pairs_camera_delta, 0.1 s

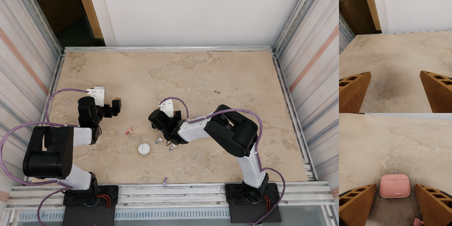R -20 9 1065, -14 -38 92, 98 -16 8, 76. L -278 -59 1019, 8 -57 82, 100 7 -4, 93. Camera 950, 1 -50 -87

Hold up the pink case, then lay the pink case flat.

R: position x=-3 y=+1 z=+2 rotation rx=-0.9 ry=-0.9 rz=-2.4 grip=-1 | L: position x=+0 y=+0 z=+0
